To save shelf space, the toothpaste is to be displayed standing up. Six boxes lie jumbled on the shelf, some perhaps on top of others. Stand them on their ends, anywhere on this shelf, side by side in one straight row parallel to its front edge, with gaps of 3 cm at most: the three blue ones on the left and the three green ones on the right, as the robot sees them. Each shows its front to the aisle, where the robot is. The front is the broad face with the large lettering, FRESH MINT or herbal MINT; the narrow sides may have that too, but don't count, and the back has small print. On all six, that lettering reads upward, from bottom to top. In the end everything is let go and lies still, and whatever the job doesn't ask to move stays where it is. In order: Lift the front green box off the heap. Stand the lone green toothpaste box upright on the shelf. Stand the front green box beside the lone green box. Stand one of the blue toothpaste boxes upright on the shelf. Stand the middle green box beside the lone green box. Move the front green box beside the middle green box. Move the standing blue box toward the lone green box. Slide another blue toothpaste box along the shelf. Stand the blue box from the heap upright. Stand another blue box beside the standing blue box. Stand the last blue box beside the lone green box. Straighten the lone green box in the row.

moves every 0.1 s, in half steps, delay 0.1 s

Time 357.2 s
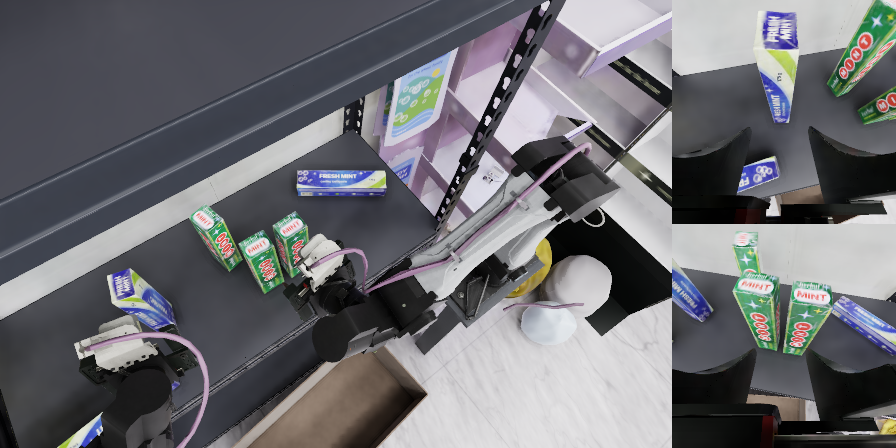C562 R482663316431527567568495573070 L424669290461532586591503540077

R462428461468490489504
R456436472468494483500
R450450483468496479500
R444472491468496476500
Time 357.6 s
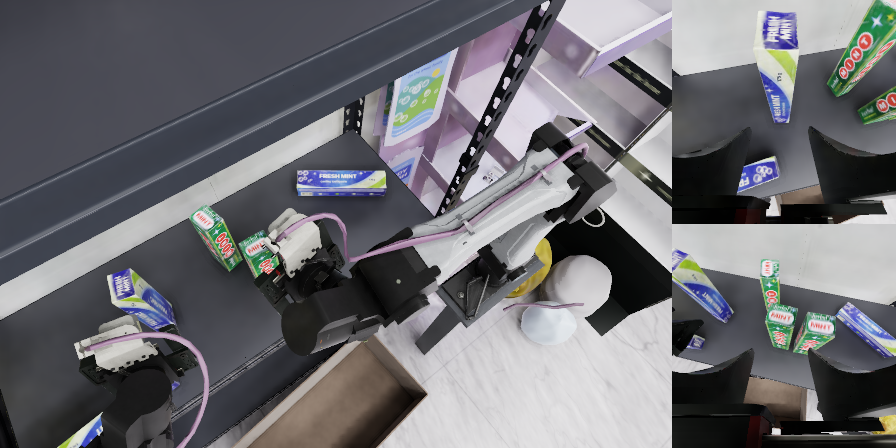C562 R475647313432540561566498575074 L424669290461532586591503540077

R445482496468496473500
R444494505469496472500
R440502510469496474500
R440516520469496474500
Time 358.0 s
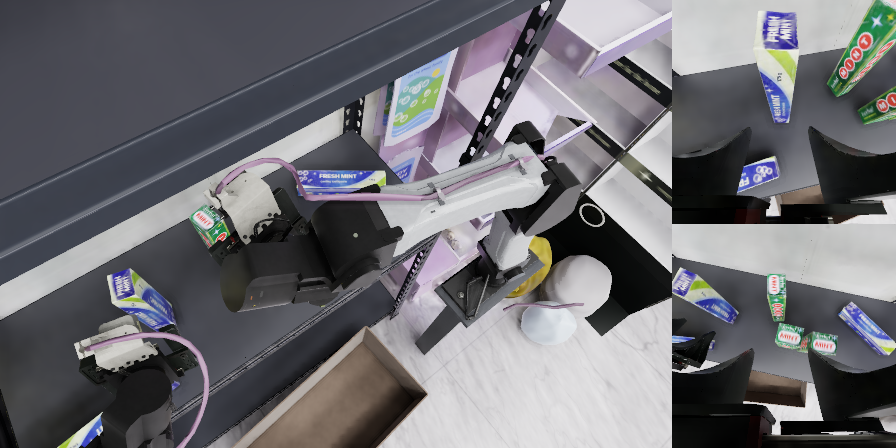C562 R466640317439556556568500574074 L424669290461532586591503540077

R446526522472494474500
R462532511478492479500
R469540504483490482500
R476542502488490483500
